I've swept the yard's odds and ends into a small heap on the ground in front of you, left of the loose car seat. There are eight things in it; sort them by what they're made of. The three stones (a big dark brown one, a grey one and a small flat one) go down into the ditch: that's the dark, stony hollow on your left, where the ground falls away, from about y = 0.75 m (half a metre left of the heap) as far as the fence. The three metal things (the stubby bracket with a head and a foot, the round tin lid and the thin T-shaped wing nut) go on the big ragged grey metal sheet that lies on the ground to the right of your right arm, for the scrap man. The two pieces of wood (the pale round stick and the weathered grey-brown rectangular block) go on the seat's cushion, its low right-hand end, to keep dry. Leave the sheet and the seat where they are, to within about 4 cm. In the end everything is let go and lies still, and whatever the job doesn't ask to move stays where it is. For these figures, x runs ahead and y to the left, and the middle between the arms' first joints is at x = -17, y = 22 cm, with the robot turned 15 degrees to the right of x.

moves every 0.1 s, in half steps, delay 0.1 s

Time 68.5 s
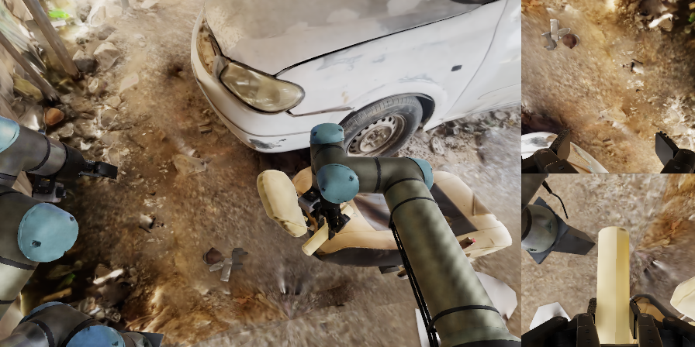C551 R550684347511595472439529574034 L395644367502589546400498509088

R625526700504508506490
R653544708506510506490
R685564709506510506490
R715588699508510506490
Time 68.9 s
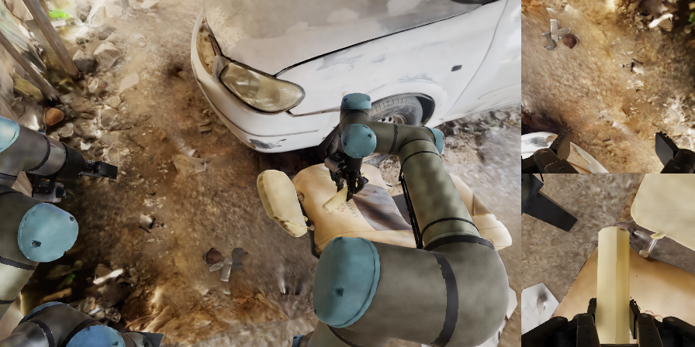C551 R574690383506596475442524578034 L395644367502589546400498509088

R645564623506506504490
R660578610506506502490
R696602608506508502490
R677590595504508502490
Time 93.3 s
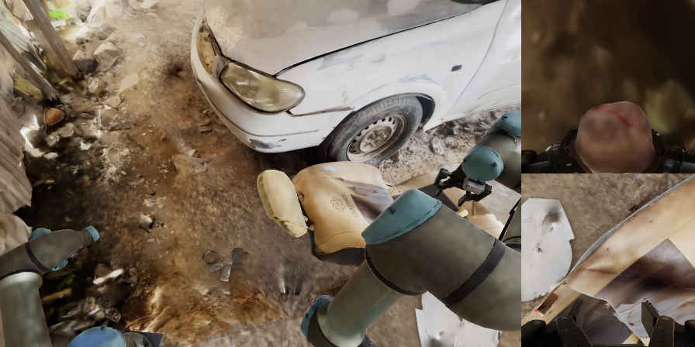C551 R653690375500600500414500551064 L262862406504599517444516419075

L500500500500500500511
hold
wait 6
L500478498
L500456496
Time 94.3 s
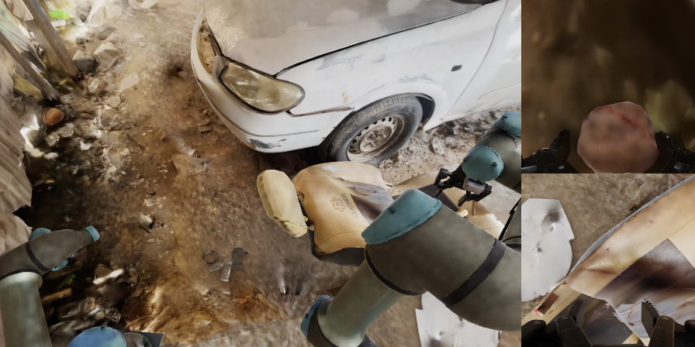C551 R653690375500600500414500551064 L262862405504599517444516419088

L512424493500504500477
L524408493502506500477
L555402487502514496477
L577404488504520494492
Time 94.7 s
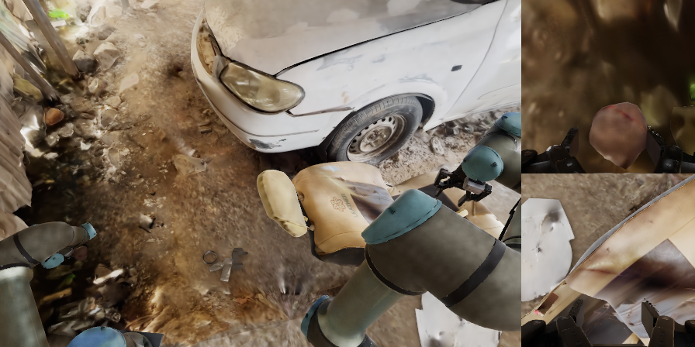C551 R653690375500600500414500551064 L265849404505598517442516421069

L593406485504526494500
L593406487504524494500
L593408487504524494500
L591408487504524494500
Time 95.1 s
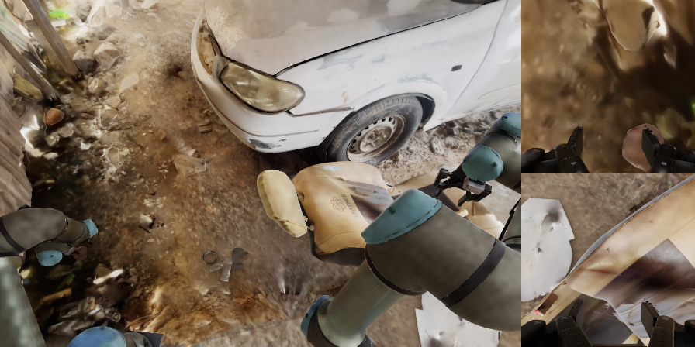C551 R653690375500600500414500551064 L281832401512598517431521430065

L593408485504526494500
L593408485504524494500
L593408485504524494500
L593408485504524494500
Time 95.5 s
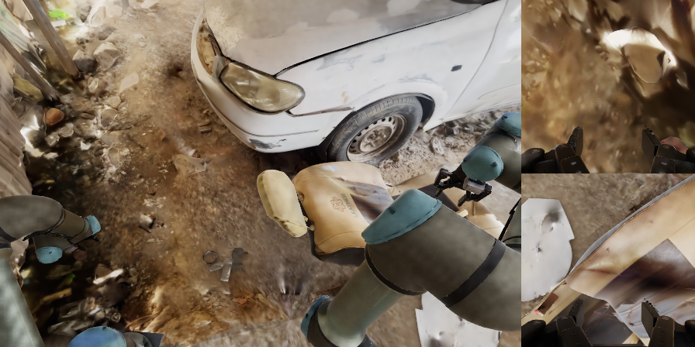C551 R653690375500600500414500551064 L298816398519597517422525442065

L593408485504526494500
L593410485504524494500
L593408485504524494500
L593408485504524494500
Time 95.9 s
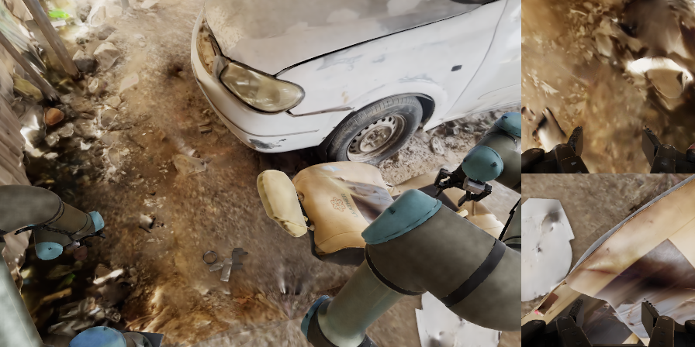C551 R653690375500600500414500551064 L315799395525596515415529455065

L595408485504526492500
L595410483504524492500
L595410483504524494500
L593410483504524494500
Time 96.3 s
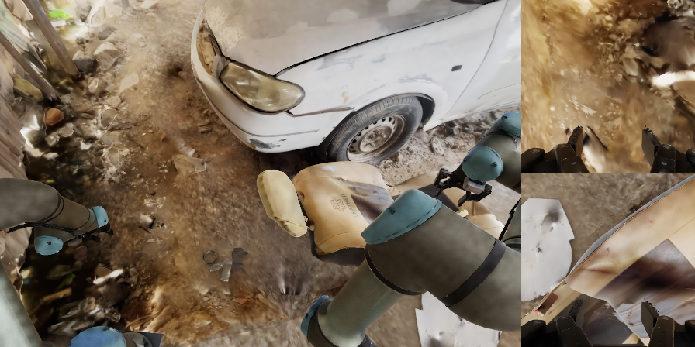C551 R653690375500600500414500551064 L333783391532594513411534469065

L593408485504526494500
L593408483504524494500
L595410483504524494500
L593410483502524494500
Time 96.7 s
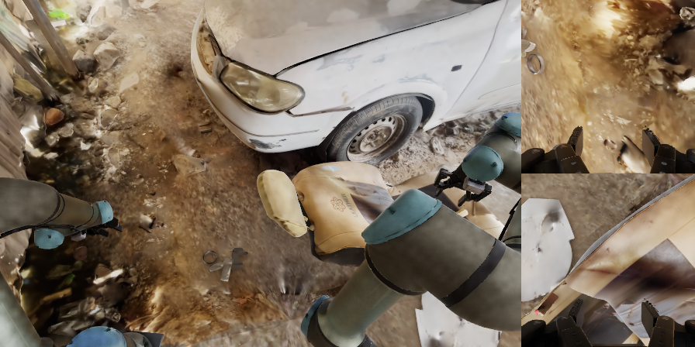C551 R653690375500600500414500551064 L350766388537592510409538484065

L559442489502516496500
L526474495500508498500
hold
hold
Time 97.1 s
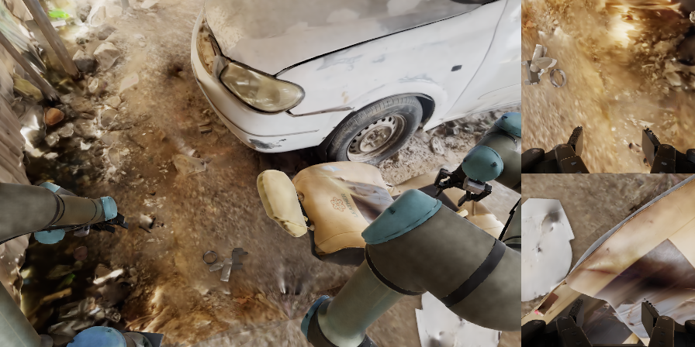C551 R653690375500600500414500551064 L359757387540591507409540493065

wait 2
R494498506
R475494525502494498500
R447488553506486496500
R412482583510480491500
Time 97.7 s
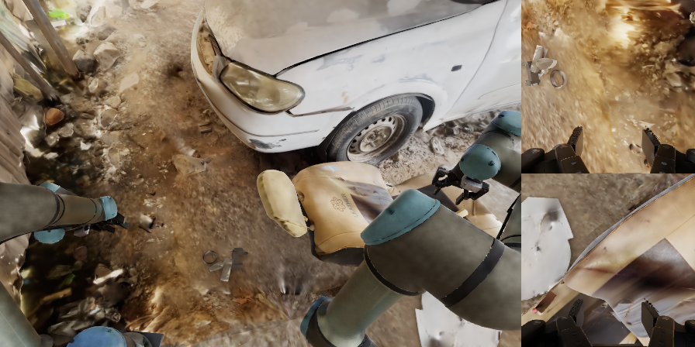C551 R651690378501600501413500550064 L359757386540591507409541493065

R379476603513474489500
R344470618517470489500
R310464622519464489500
R272456624524460491500
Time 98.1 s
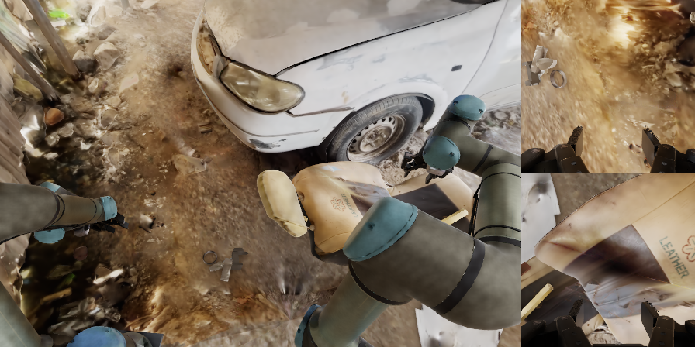C551 R628685397506599510406502534064 L359757386540591507409541493065

R240450614526456491500
R211444595530452492500
R308462552520468495500
R296460535520468499500
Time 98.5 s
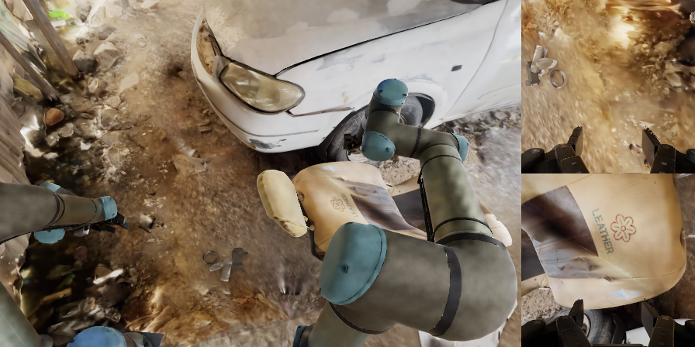C551 R581677417506596528400504508064 L359757386540591507409541493065

R255450521522464501500
R281456516520466501500
R281454492520466503500
R250448467522462507500
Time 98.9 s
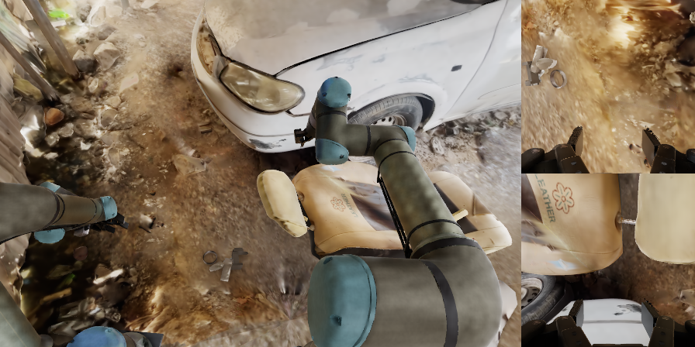C551 R543669420499591540401505488064 L359757386540591507409541493065

R276454468520466505500
R289452447518468507500
R271446420520464509500
R298452427517468509500
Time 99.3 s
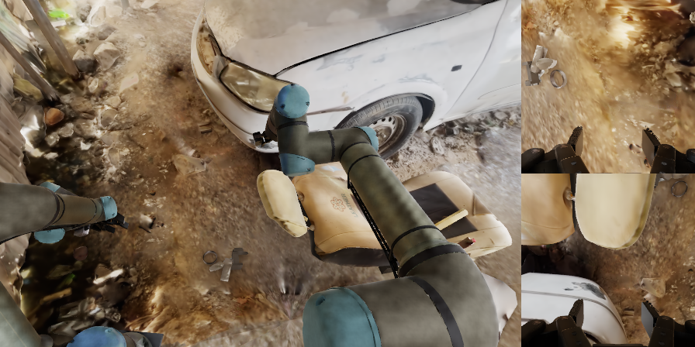C551 R502661413486585550406504467064 L359757386540591507409541493065

R317454414517470509500
R312450392517468511500
R255434345521458517500
R298442346517462515500
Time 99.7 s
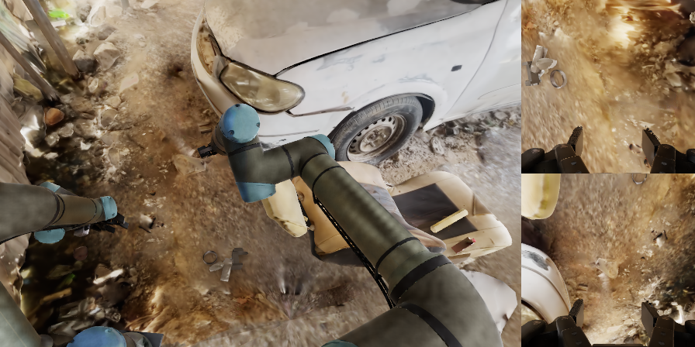C551 R463651395468578554415503447064 L359757386540591507409541493065

R334448357513468515500
R373458375511474511500
R411468403507480510500
R449480439504488506500
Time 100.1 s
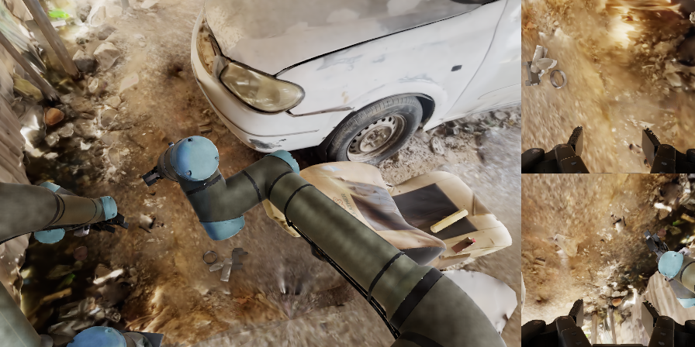C551 R434642370451570553427501432064 L359757386540591507409541493065

R481490473502494504500
R496496492
hold
hold
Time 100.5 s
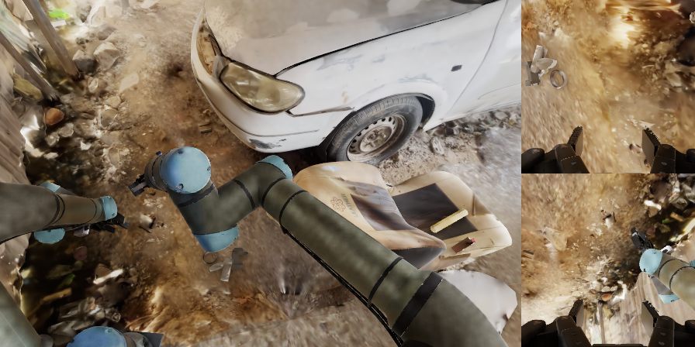C551 R429641364448568551430500428064 L359757386540591507409541493065

hold
R498508506498502498500
R491538522494502494500
R480584545487506491500
R471634564483506487500
R468678578479510483500
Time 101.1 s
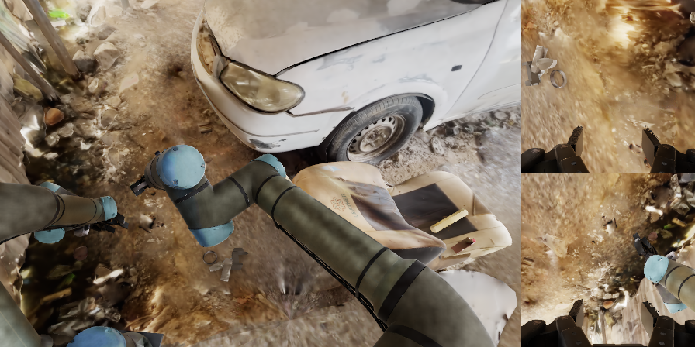C551 R427650369451572549429499430064 L359757386540591507409541493064

R468718586475510481500
R474752585471514478500
R484782579469514476500
R497804566467514474500
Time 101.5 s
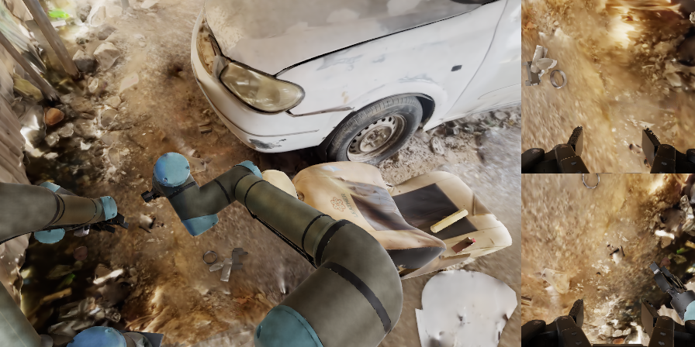C551 R422690384464585539424498435064 L359757386540591507409541493064

R504700538479508483500
R513704525479510481500
R525734515477510479500
R523708511479510483500
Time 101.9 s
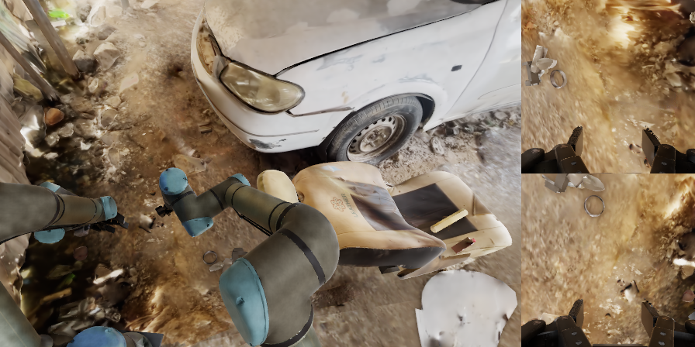C551 R423733391478594527420498441064 L359757386540591507409541493064

R532700500481508483500
R542712490479510481500
R561778477473512475500
R562740467477510479500
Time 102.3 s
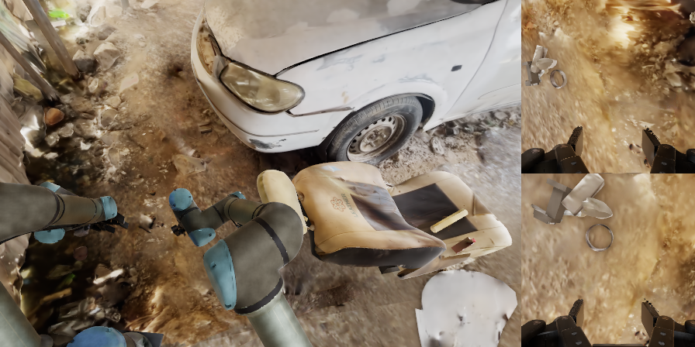C551 R429775391492599514416501446064 L359757386540591507409541493064

R556698463481508481500
R546646468485506487500
R531592476491504490500
R515540489
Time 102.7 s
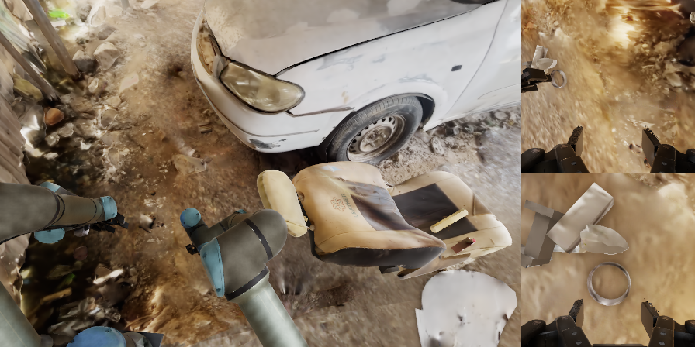C551 R439808385503600503414504450064 L359757386540591507409541493064

R504512498
hold
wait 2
R500502500502504502500
R500504498506510506500
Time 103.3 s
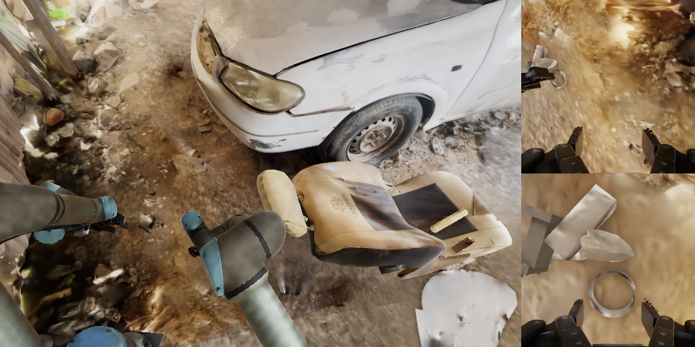C551 R440811384504600502413505450064 L359757386540591507409541493064

R504506496513520511500
R506502496517530517500
R508494496519536521500
R508488494519536523500
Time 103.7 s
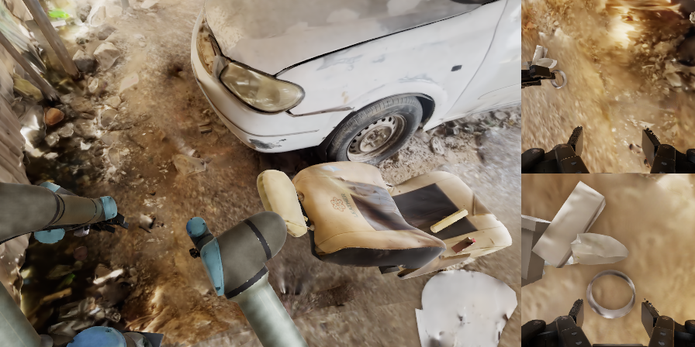C551 R440813383497599510407501462064 L359757386540591507409541493064

R510486491519534523500
R510484491515528519500
R508486496509518514500
R502490500504508506500
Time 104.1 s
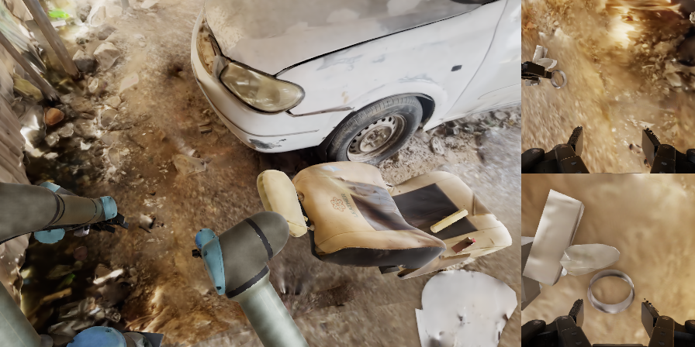C551 R442811381487597522402492481064 L359757386540591507409541493064

R500496502
hold
hold
hold
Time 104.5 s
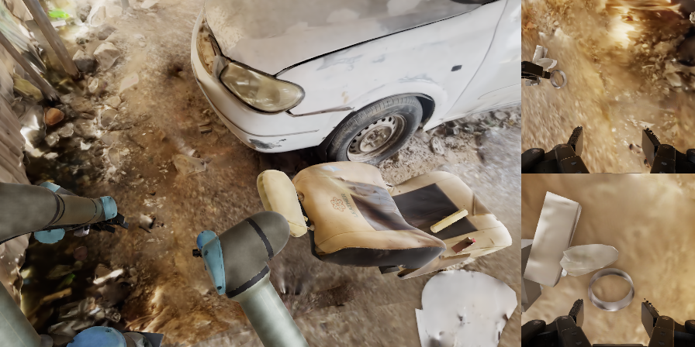C551 R442810381486596524402490483064 L359757386540591507409541493064

R500498500500500500524
R500498500500500500524
R500498500500500500524
R500498500500500500512
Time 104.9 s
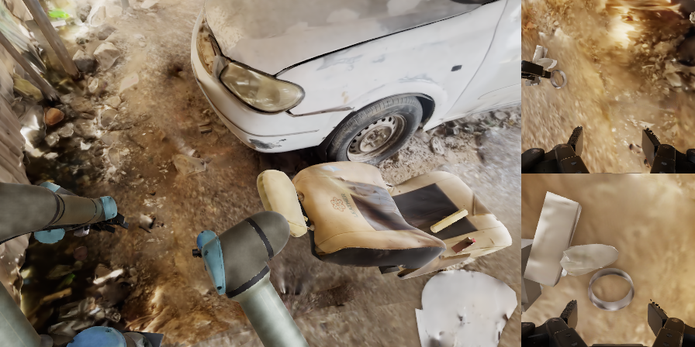C551 R442810381486596524402490483081 L359757386540591507409541493064

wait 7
R498512504
R496524506
R494534508
R496534506
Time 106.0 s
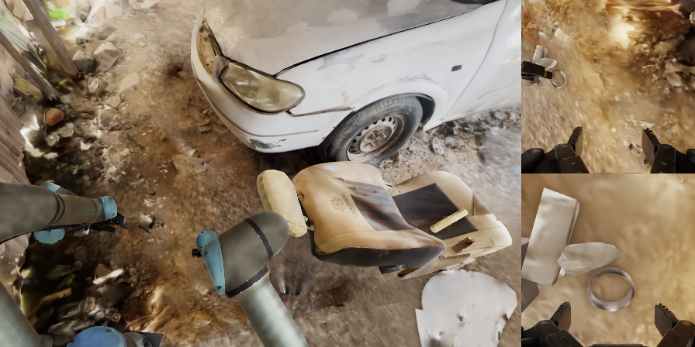C551 R442812382486596524402490483087 L359757386540591507409541493064

R496530506
R498528506
R498522504
R498522504
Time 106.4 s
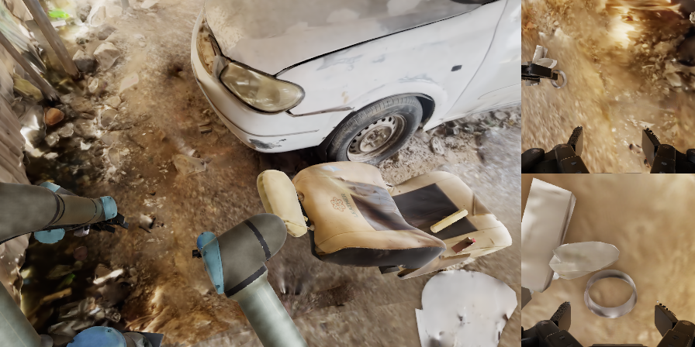C551 R441817383486596524402490483087 L359757386540591507409541493064

R500520504
R500520504
R500518504
R498516504
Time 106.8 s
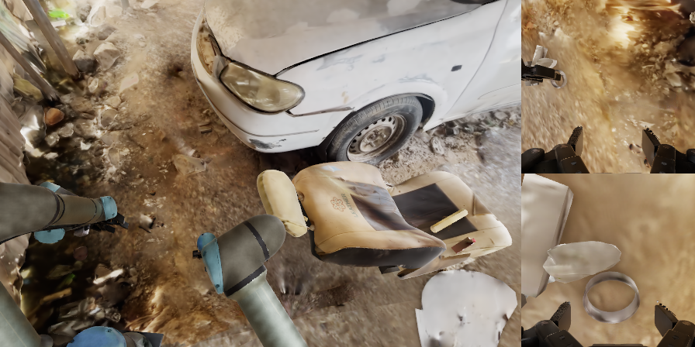C551 R441820384486596524402490483087 L359757386540591507409541493064

R500516504
R500514502
R500514502
R500512502
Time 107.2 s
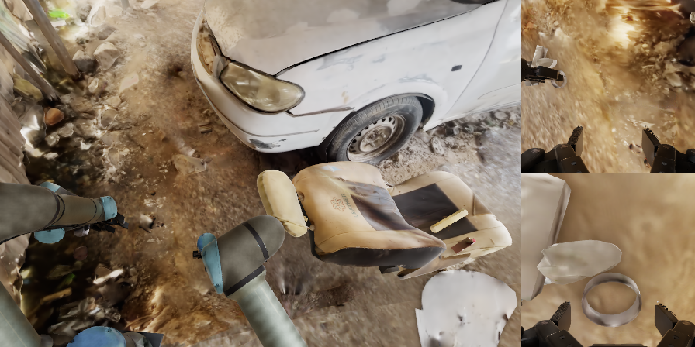C551 R440822384486596524402490483087 L359757386540591507409541493064

R500512502
R500510502
R500510502
R502510500
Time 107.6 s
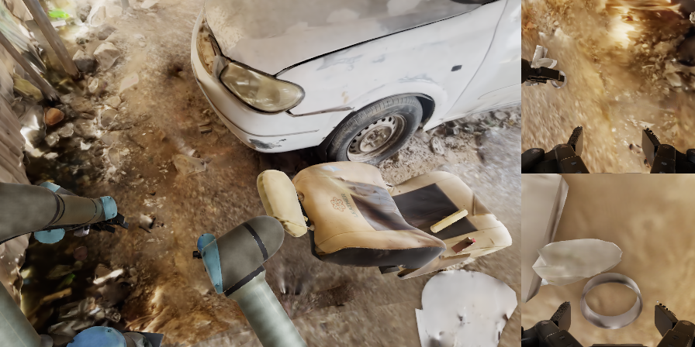C551 R440823385486596524402490483087 L359757386540591507409541493064

R502510500
R500508502
R500508502
R502510502
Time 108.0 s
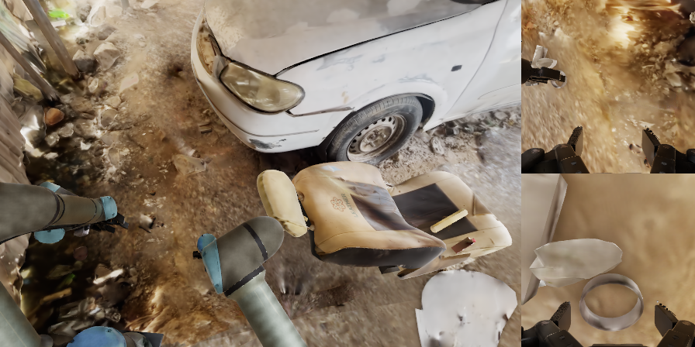C551 R440824385486596524402490483087 L359757386540591507409541493064

R502510500
R502510502
R500510502
R500510502
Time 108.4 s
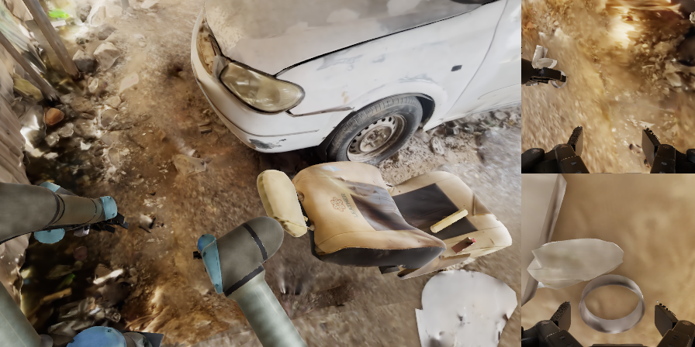C551 R440825385486596524402490483087 L359757386540591507409541493064

R500508500
R502506500500500500460
R502504500500500500460
R502504500500500500460
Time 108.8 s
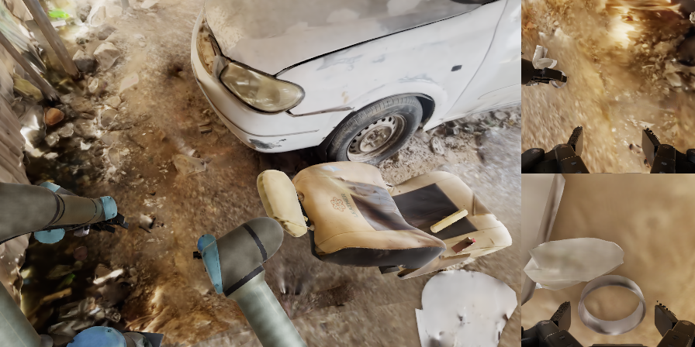C551 R440826385486596524402490483080 L359757386540591507409541493064

R502504500500500500460
R502504500500500500460
R502502500500500500460
R502502498498500500460
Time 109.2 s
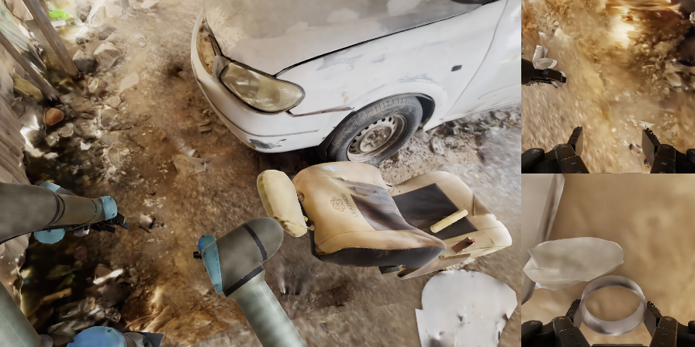C551 R440826386486596524402490483067 L359757386540591507409541493064

hold
hold
hold
hold
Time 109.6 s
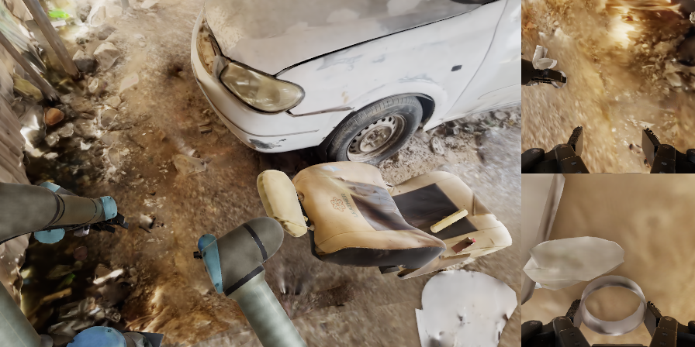C551 R440826386486596524402490483067 L359757386540591507409541493064

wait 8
R502482498
R502460498
R502426496
R502408496
R511396481502504500490
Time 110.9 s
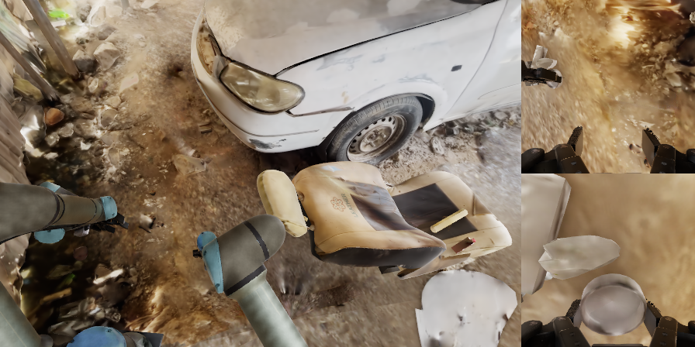C551 R440818385486596523402490483067 L359757386540591507409541493064

R518394469502506500490
R529396446500512500490
R535398436500514500490
R540402426500516500490
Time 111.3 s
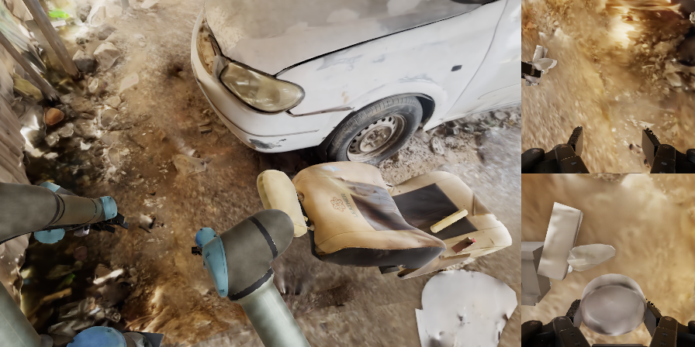C551 R444800378488596524401490488067 L359757386540591507409541493064

R540402426502516500490
R542402424500516500490
R542404424500516500490
R542404424500516502490
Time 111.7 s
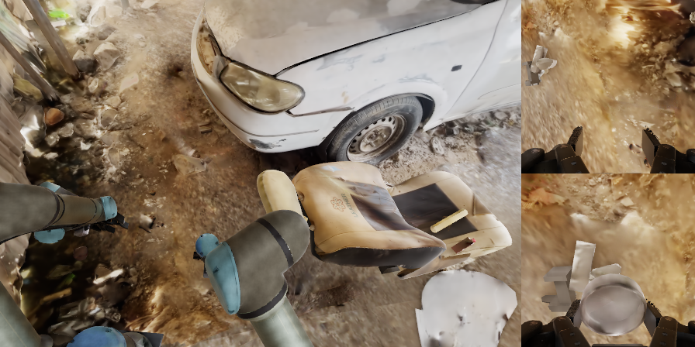C551 R452782364490596525400491498067 L359757386540591507409541493064

R542404424500516502490
R546404425500516500490
R548404427500516500490
R554404431500516500490
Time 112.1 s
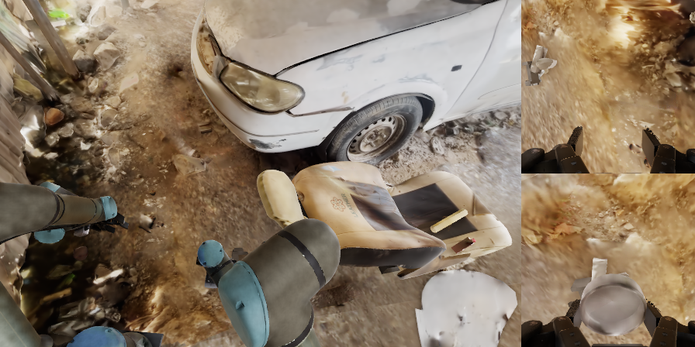C551 R460765350493596526401490508067 L359757386540591507409541493064

R557402435500516500490
R563404441500516500490
R567404444500516500490
R573406450500516500490
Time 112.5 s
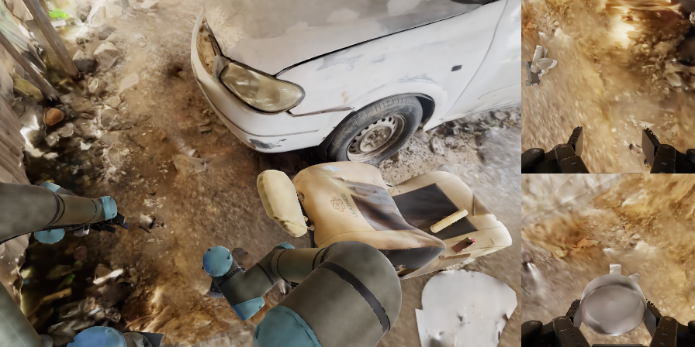C551 R471748338495596526402490518067 L359757386540591507409541493064

R578406456500518500490
R582408462498520502490
R586410465496522504490
R591412471494524504490
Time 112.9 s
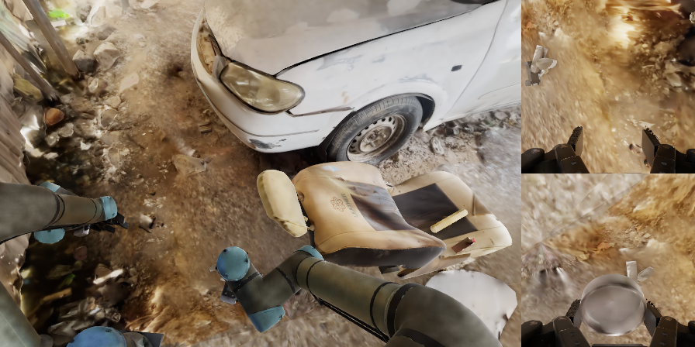C551 R485731330498597525405490530067 L359757386540591507409541493064

R593414475494524502490
R595416483496524502490
R597418487496522502490
R602422493496522504490
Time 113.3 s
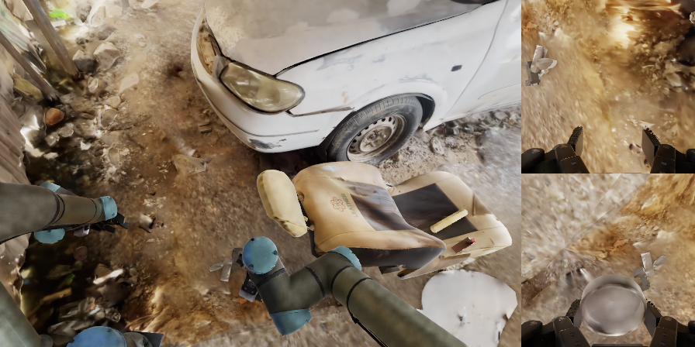C551 R502715326500597522411490544067 L359757386540591507409541493064

R604422497494522504490
R604422501496524504490
R604422501496524502490
R604424501496524502490
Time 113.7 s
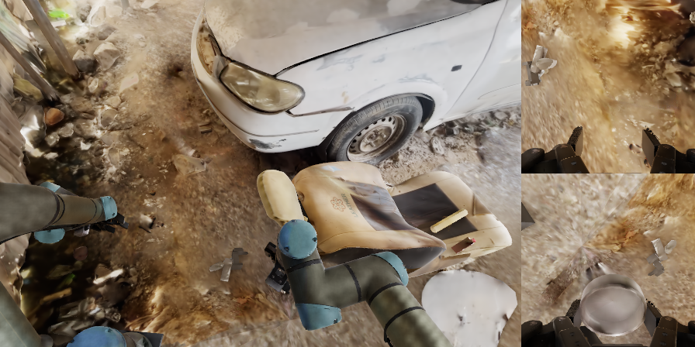C551 R521701325501598519418490557067 L359757386540591507409541493064

R604424503494522502490
R604424503496522504490
R604424503496522504490
R604426501496524504490
